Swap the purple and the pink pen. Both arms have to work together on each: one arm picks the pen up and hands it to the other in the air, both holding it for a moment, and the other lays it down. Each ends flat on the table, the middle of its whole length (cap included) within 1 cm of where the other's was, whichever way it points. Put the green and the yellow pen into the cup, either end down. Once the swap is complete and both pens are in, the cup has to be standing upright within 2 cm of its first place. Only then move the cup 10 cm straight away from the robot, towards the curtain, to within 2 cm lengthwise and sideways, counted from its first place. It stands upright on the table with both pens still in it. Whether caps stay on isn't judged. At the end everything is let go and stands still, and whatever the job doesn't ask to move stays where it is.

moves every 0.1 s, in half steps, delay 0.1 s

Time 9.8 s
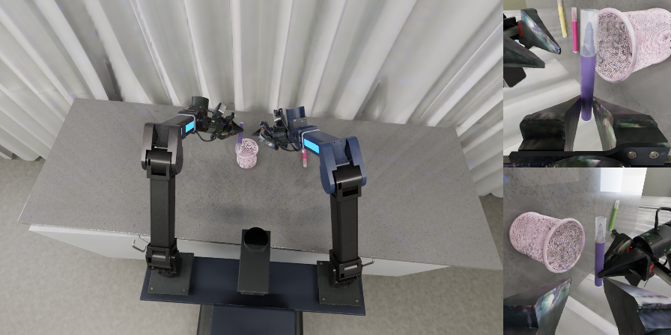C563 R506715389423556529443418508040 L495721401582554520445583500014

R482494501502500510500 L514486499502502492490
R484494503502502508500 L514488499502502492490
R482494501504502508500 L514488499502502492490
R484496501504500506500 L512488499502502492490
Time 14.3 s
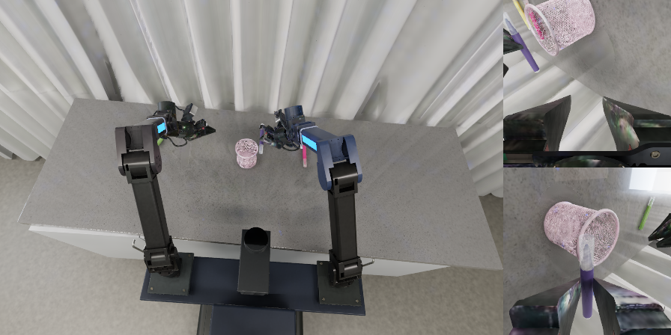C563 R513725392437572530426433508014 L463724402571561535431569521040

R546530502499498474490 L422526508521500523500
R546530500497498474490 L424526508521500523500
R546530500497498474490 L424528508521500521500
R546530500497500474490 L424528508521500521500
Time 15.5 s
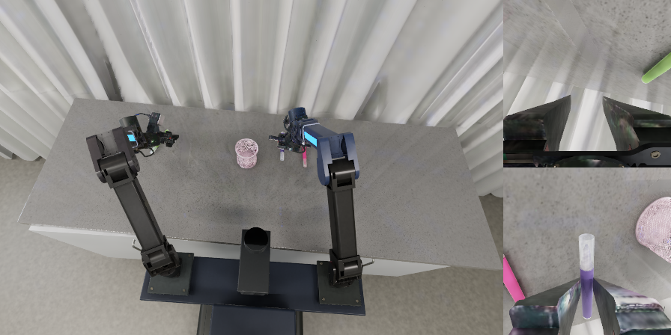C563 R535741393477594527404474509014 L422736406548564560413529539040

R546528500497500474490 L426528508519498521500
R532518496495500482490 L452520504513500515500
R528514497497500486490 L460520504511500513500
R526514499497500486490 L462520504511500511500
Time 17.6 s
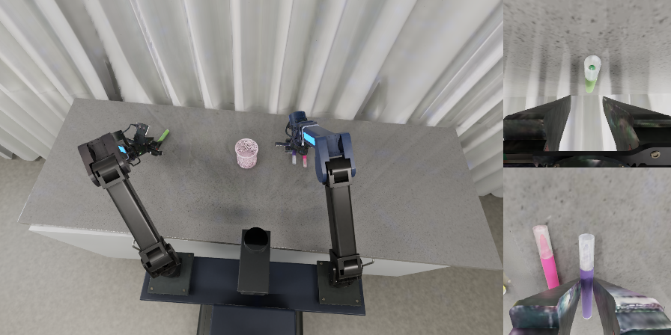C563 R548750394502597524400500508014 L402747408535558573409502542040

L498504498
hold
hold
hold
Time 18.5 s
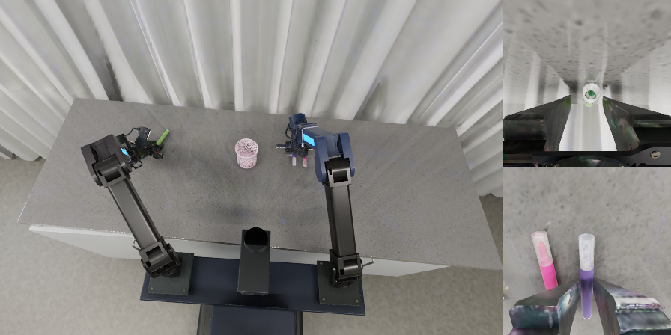C563 R549753393502597524400500508014 L402754408535559573409503542040

R500502506 L498510502500502502460
R500500504 L498510498498500502474
L500510494496498500488
R500500504502500500514 L504484494496498500488
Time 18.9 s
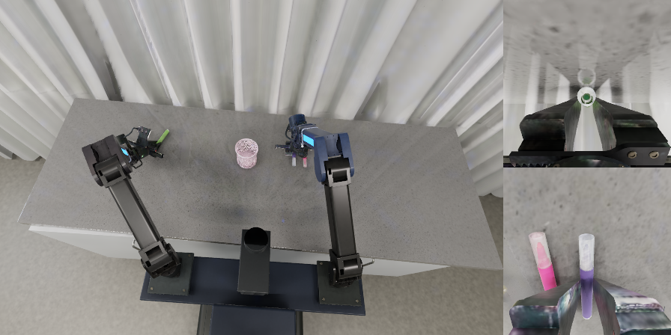C563 R549754393502597524400500508014 L402754409536557574410501543014

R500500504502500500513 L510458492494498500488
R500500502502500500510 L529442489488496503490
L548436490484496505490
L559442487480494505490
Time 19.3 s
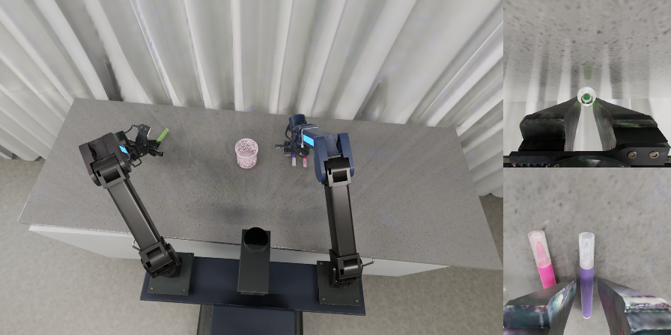C563 R549754394502597525400500508025 L404747407533562571409501541014

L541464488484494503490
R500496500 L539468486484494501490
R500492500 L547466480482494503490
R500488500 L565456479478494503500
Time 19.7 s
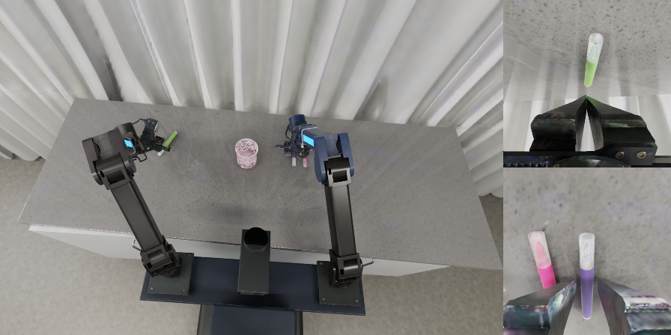C563 R549754394502597525400500508025 L413740404530570565408503539000

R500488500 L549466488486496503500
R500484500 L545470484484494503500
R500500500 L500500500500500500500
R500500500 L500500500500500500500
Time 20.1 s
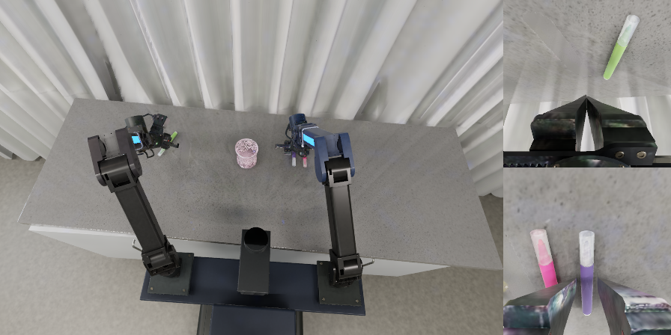C563 R549753394502597525400500508025 L421734402527576559407504537000

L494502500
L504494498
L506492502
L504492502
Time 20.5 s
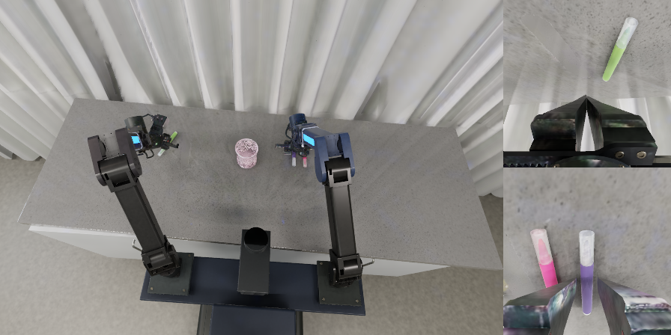C563 R549753394502597525400500508025 L420735402527576559407504537000

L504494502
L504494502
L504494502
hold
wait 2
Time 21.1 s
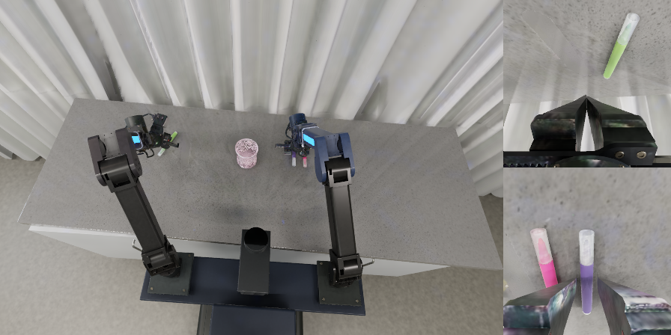C563 R549753394502597525400500508025 L421734402527576559407504537000

hold
R506478504 L488516503508502498540
R512456507 L476530507516506495540
R529460517500500500515 L466540510522508493530
R537474524500500502515 L470536509520508493510
R537492518498500502509 L479526511520508495500
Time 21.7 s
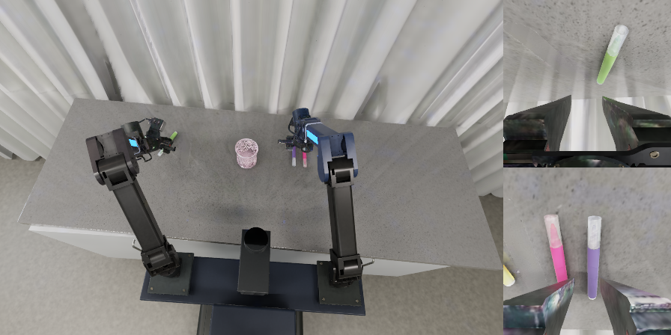C563 R552747397503597526400501508035 L417740403530570565408504538040

R524502509 L487516511516508497500
R514504507 L488512509514506497500
R510502510 L488512507512506497500
R512502507 L488512505510504498500
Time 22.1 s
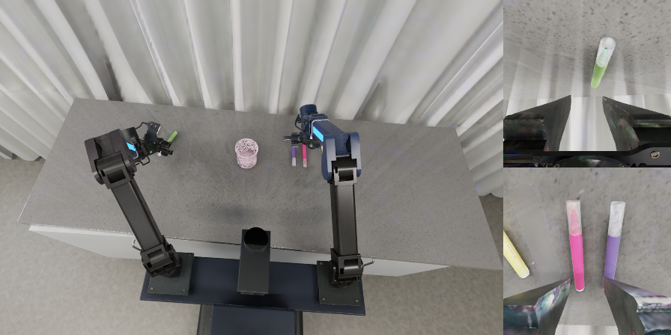C563 R558747399503597525400501509040 L414743404533564569409503541040

R512502505 L490510504508504498500
R512504505 L492510504508504498500
R510504508 L490510504508504498500
R510504508 L490512502508504498500
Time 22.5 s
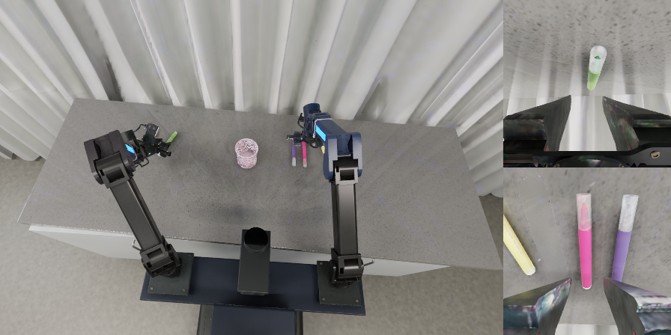C563 R561747401503597525400501509040 L412745405535561571410502543040

R504502504 L494508502506504500500
hold
hold
R496500500
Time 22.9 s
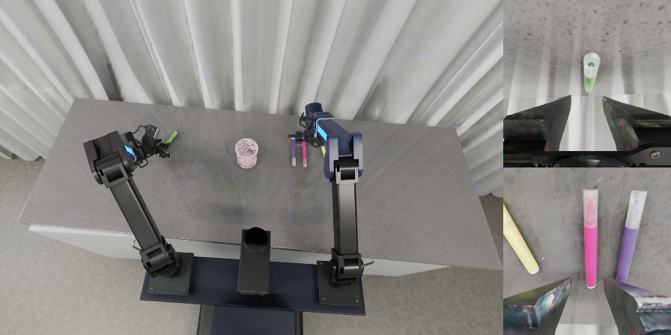C563 R562747401503597525400501509040 L411746405536559572410502543040

hold
hold
hold
hold
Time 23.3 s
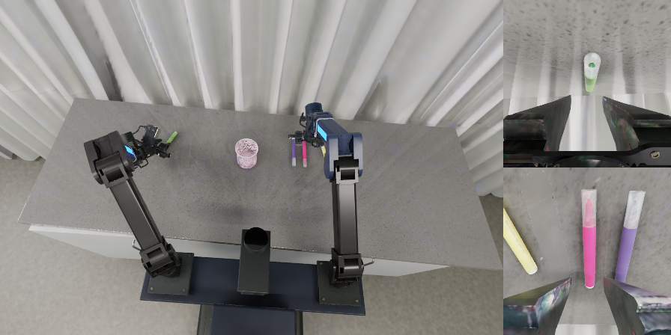C563 R562747401503597525400501508040 L412746405537559572410501544040

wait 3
R498518500 L498522500
R494538502498498500500 L496544502
R494542502 L496550500
R496534500 L498540500
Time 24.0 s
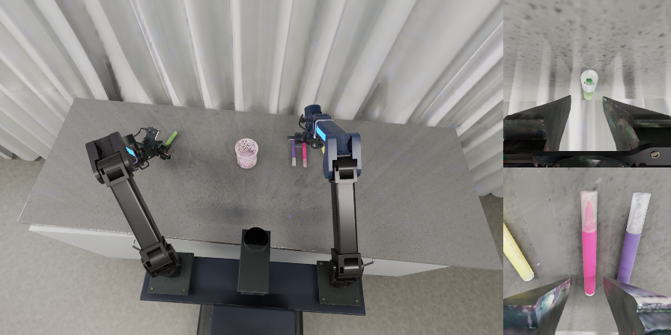C563 R561752401502597523400501508040 L411752405537559572410502544040

R498516504502500500460 L498518502502502500461
R498508506504500500460 L498512500500500502461
R500506500502500498474 L498512496496498502475
R502506498500500498487 L496512496494496502487
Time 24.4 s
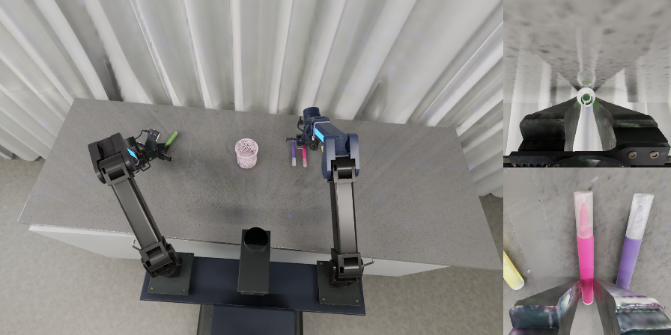C563 R560754402501597524400499507014 L411754406539556573411501546014

R504490498500500498487 L500486494494496502488
R502472498500500498487 L506462492494496502488
R502464498 L525446487486494505490
R502460502 L543440488480494505490
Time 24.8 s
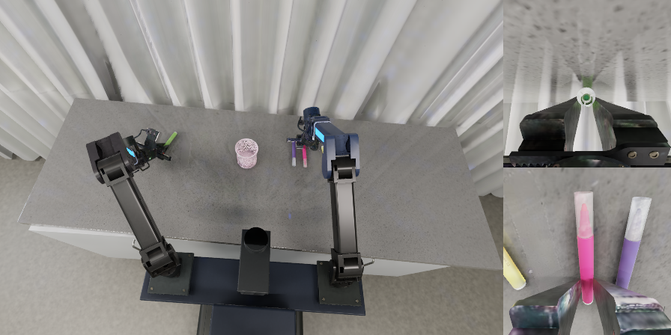C563 R560753401501597523400499507014 L412750405537559572411501545014

R504464502 L557446483476492505490
R504476500 L537470484482494503490
R504484502 L535474482482492505490
R504492504 L543470478478490505490
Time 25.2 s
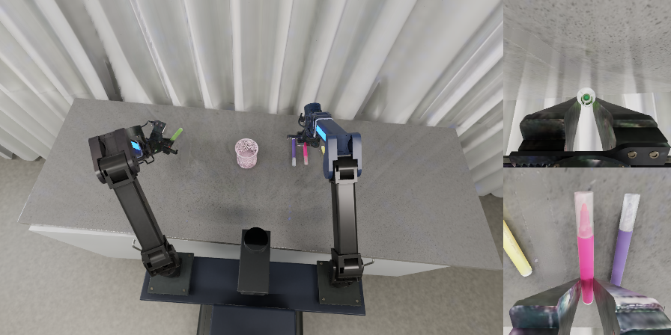C563 R560748401501597524400499507014 L420741403534567566410503543014

R504492502 L561458479474490507490
R504492504 L543470486482494505490
R504494502 L539476480480492505490
R502496502 L543472476478490505490
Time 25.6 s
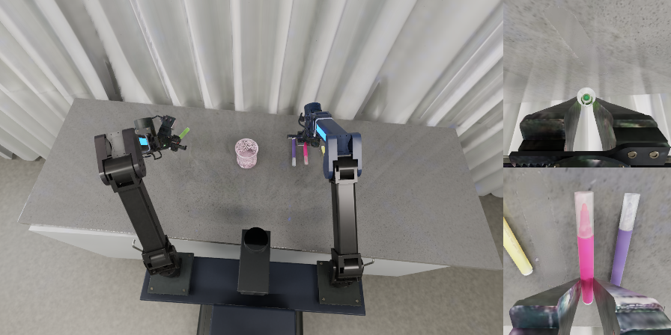C563 R560748401501597524400499507014 L429735400529575559408505540014

R502496502 L561458477476490507490
L543470484484492505490
L537472482482490505490
L541466478480490507490
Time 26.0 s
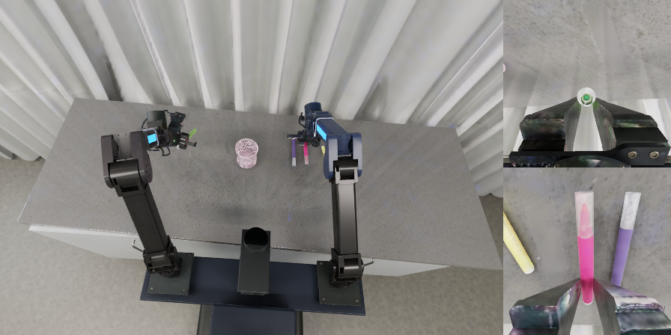C563 R560747401501597524400500507014 L438729396525583550407506536014

L559454477476490507490
L541466484484492505490
L537472480482492507490
L541466476480490509490
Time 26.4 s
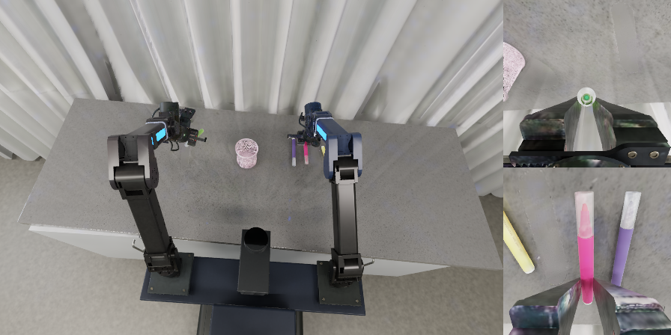C563 R561747401502597524400500507014 L447723393521589542405507532014

L549462480482492507490
L551464477480492507490
L547468476478490509490
L559470471476490509490
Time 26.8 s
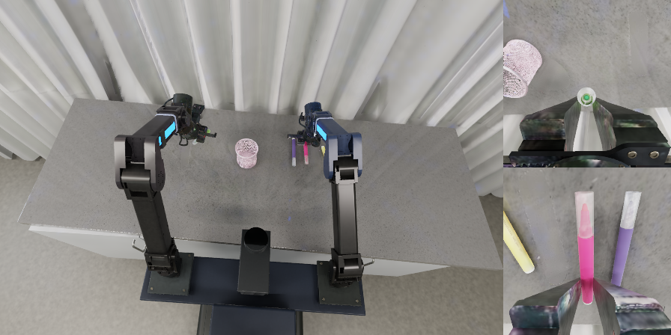C563 R561747401502597524400500507014 L457716391516593532404507528014

L562476467476490509490
L560482467476488509490
L561486469476488509490
L560492467476488509490
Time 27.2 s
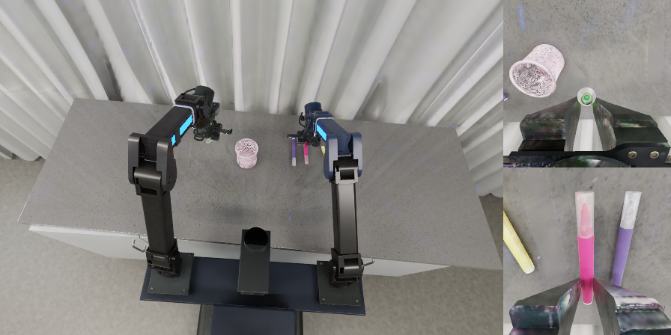C563 R561747401502597524400500507014 L469712386512597520403507523014

L562496467474490509490
L562498467477490511490
L558500467477490511490
L535498474484492509490
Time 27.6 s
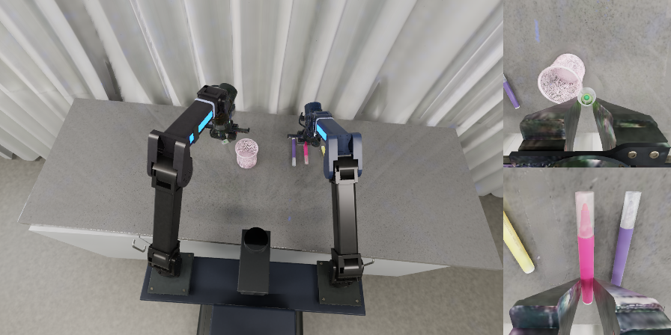C563 R561747401502597524400500507014 L483711382508599507402507518014

L527500477486492509490
L527498483488492509490
L533498480486494509490
L523498481488496509490
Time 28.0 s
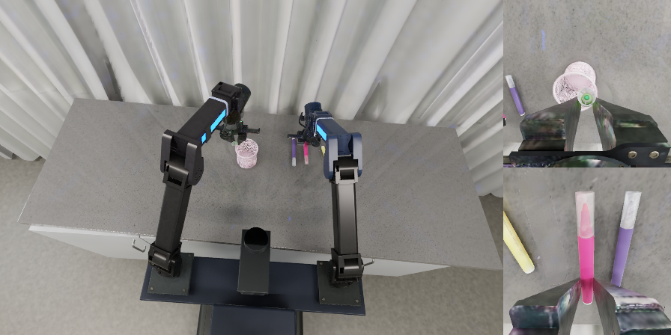C563 R561747401502597524400500507014 L490711379505600499401505514014

L513498483490496506490
L511498485492496506490
L513498487494498506490
L513500487494498506490
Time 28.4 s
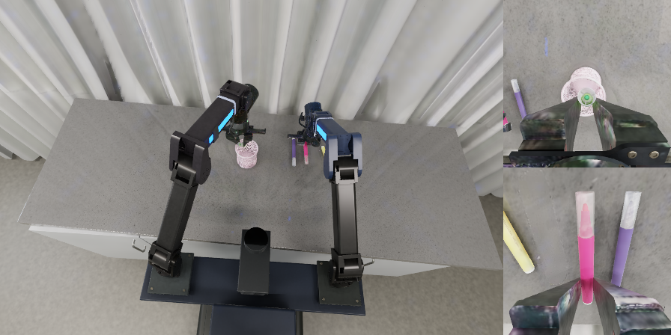C563 R561747401502597524400500507014 L494711378503600495401504513014

L511500487494498506490
L509498488494498506490
L509498488494498504490
L504498490496498504490
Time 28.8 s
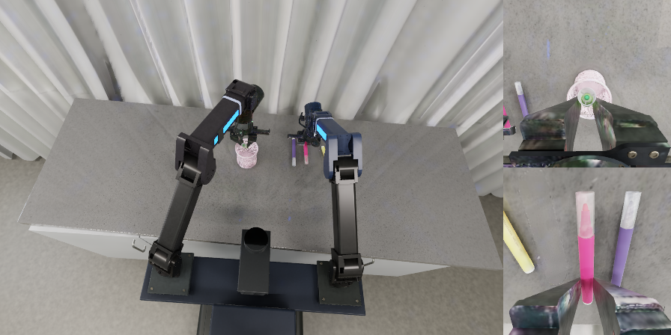C563 R561747401502597524400500507014 L497711377502600492401503512014

L498500492
L496498494
L496498496
L496498496
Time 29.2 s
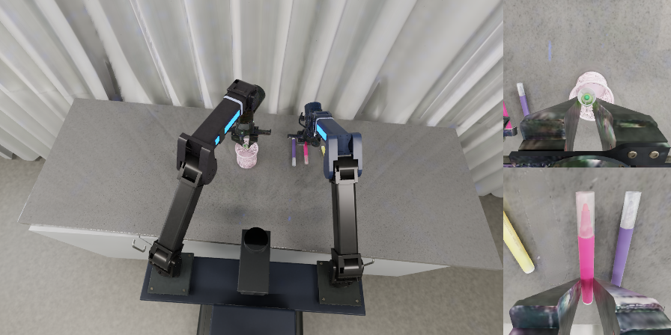C563 R561747401502597524400500507014 L498711376503600491401504511014

L496500494
L496500496
L496500498
hold
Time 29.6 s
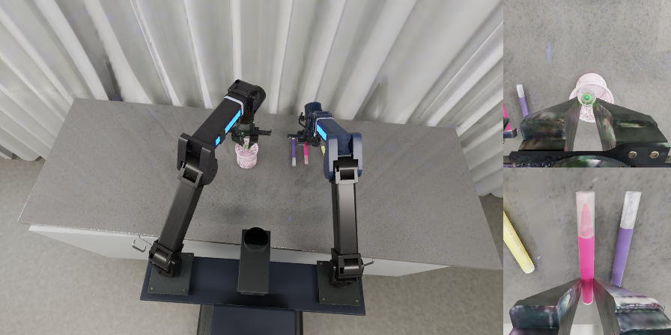C563 R561747401502597524400500507014 L498711375502600490401503511014

hold
hold
hold
R492496500500500504490 L500520506
R484490501500500508490 L501540514
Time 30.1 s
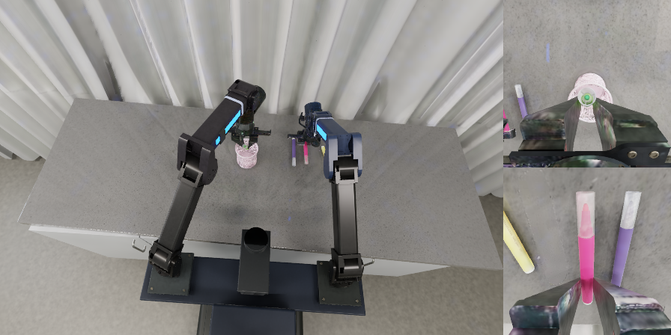C563 R561747401502597524400500507014 L497711375501600490401502511014

R470482501501500516490 L501562522
R460476500501500520490 L499572524
R452474500501500524490 L499572526
R450472500499502524490 L499572526
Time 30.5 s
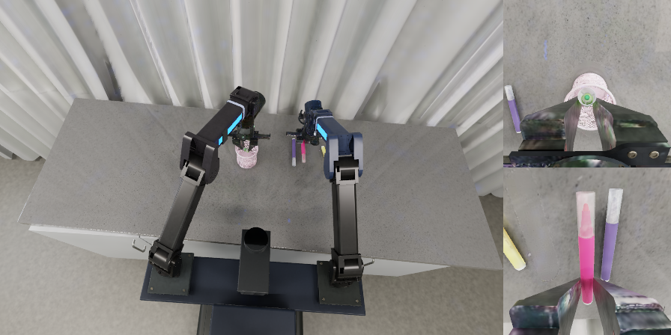C563 R556743402494597525401492507014 L498722378501599490401502510014

R452474498499502524490 L499572526
R452474498499500524490 L499570528
R452472500501500526490 L499556524
R450472500501500526490 L499540518
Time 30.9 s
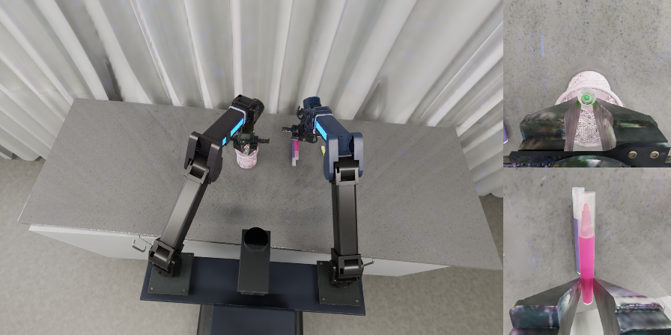C563 R549739402481595526403478508014 L498735382501599490401502510014

R450472500501500526490 L501522512500502500514
R450470502501500526490 L500512508500502500513
R450472502501500526490 L498506502500502500510
R450472502501500524490 L496504500
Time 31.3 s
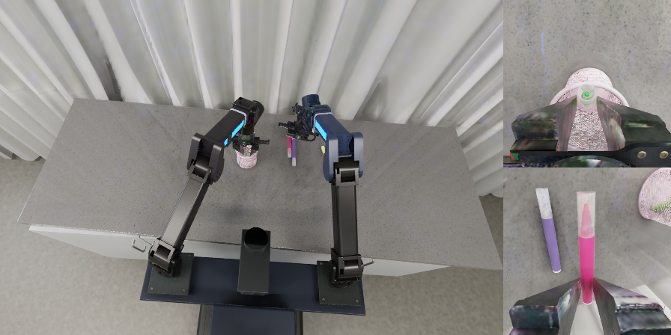C563 R541734403467591527407464508014 L498739384501599490401502511025

R450470502501500524490 L498504502
R450470502501500526490 L498498504
R452470502501500526490 L500472508
R452470502501500526490 L500448510
